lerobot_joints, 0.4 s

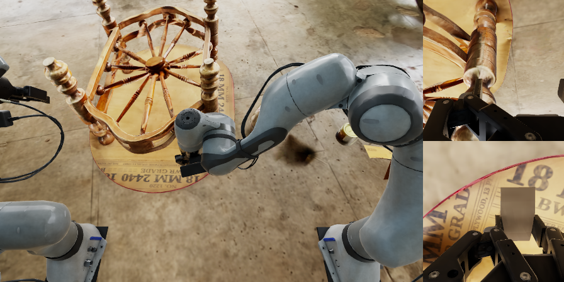R joints 24 34 41 -114 -39 138 75, 293 71 66, 9 3 -100, -25 97 1, 37. L joints 2 -63 9 -161 4 126 7, 348 533 381, 46 0 -89, -2 100 -1, 88. Camera -108 -8 906, 51 1 -86, 1 -100 -1
{"right_j1.pos": 23.9, "right_j2.pos": 34.4, "right_j3.pos": 40.5, "right_j4.pos": -113.8, "right_j5.pos": -39.3, "right_j6.pos": 138.2, "right_j7.pos": 75.3, "right_grip.pos": 43, "left_j1.pos": 2.4, "left_j2.pos": -62.8, "left_j3.pos": 8.7, "left_j4.pos": -161.1, "left_j5.pos": 4.4, "left_j6.pos": 125.8, "left_j7.pos": 6.5, "left_grip.pos": 100}

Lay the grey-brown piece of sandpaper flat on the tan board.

{"right_j1.pos": 30.6, "right_j2.pos": 34.8, "right_j3.pos": 34.1, "right_j4.pos": -111.3, "right_j5.pos": -35.9, "right_j6.pos": 138.2, "right_j7.pos": 88.1, "right_grip.pos": 0, "left_j1.pos": 2.4, "left_j2.pos": -62.8, "left_j3.pos": 8.7, "left_j4.pos": -161.1, "left_j5.pos": 4.4, "left_j6.pos": 125.8, "left_j7.pos": 6.5, "left_grip.pos": 100}
